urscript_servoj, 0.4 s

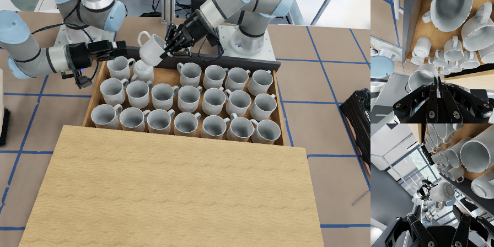R joints 68 -83 124 -40 -39 -58, 297 -122 244, -27 96 2, -53 -14 -83, 87. L joints -102 -72 -146 -22 48 -143, 296 -8 221, 22 -73 -65, 90 41 -16, 7. Camera 878 14 795, -49 7 -87, 2 100 7
servoj([1.1814, -1.4403, 2.1649, -0.7027, -0.6822, -1.0169]) # right
rq_move(1) # right
servoj([-1.7757, -1.2609, -2.5415, -0.3867, 0.8350, -2.4981]) # left
rq_move(234) # left

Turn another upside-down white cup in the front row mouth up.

servoj([1.1911, -1.7285, 2.2218, -1.0336, -0.7377, -0.3182]) # right
rq_move(0) # right
servoj([-1.9877, -1.3049, -2.3163, -0.7394, 1.2011, -2.3144]) # left
rq_move(255) # left
